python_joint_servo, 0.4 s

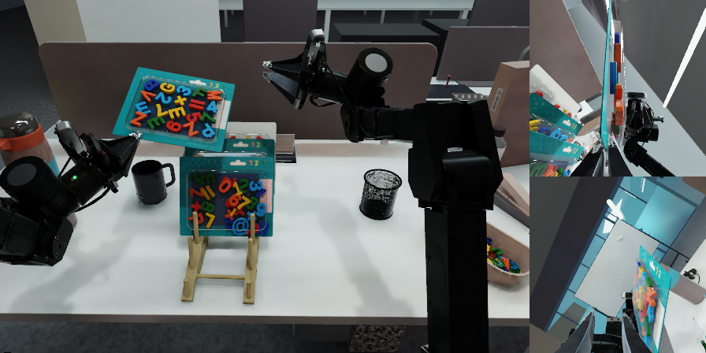R joints 10 118 95 60 -70 95, 468 -62 374, 12 97 22, 50 13 -86, 21. L joints -3 82 28 78 33 -80, 373 181 280, 75 -58 31, -47 -13 87, 2. Camera -212 -47 581, 84 -1 -55, -1 -100 0
right.servo_j([0.168, 2.062, 1.666, 1.039, -1.226, 1.660])
right.gripper.move(0.021)
left.servo_j([-0.056, 1.433, 0.488, 1.360, 0.576, -1.389])
left.gripper.move(0.002)

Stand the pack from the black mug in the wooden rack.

right.gripper.move(0.022)
left.servo_j([-0.063, 1.423, 0.501, 1.363, 0.594, -1.378])
left.gripper.move(0.000)
